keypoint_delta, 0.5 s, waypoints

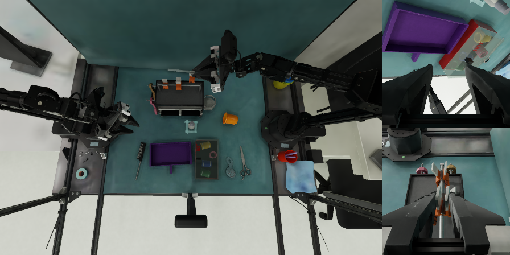R 21 489 306, -94 35 3, 2 -1 100, 12. L -216 562 118, 58 81 -9, 72 -45 53, 34. Camera 783, 1 98 21, 100 -1 0

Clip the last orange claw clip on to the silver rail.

R496500501500500512500501489 L500500500503499502496503497
